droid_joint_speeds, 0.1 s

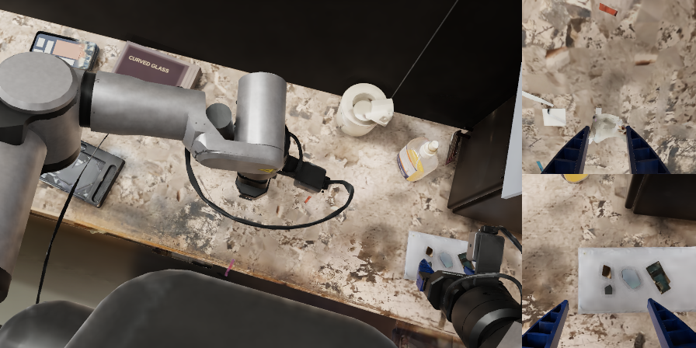R joints 19 -76 16 -139 152 -54 140, 260 -318 102, 45 4 -89, 9 -100 0, 69. L joints -76 32 -83 -89 -108 -74 -75, 339 38 67, -1 0 -100, -100 0 1, 31. Camera 141 -21 905, 24 7 -97, 27 -96 0

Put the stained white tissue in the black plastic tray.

[0.00, 0.00, 0.00, 0.00, 0.00, 0.00, 0.00, 0.32, -0.26, 0.15, -0.25, -0.12, 0.24, 0.22, -0.10, 1.00]
